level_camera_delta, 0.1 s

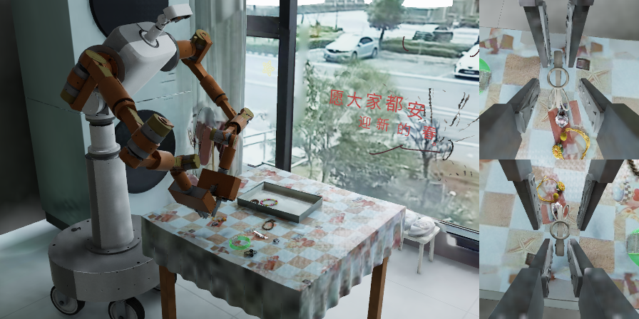R -132 806 1623, 30 85 43, 82 0 -57, 12. L -112 811 1652, -31 85 -43, -81 0 59, 34. Camera 881, 0 34 94, 100 0 0

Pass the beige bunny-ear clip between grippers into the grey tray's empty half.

R502499502500500499496 L500500500500500500495
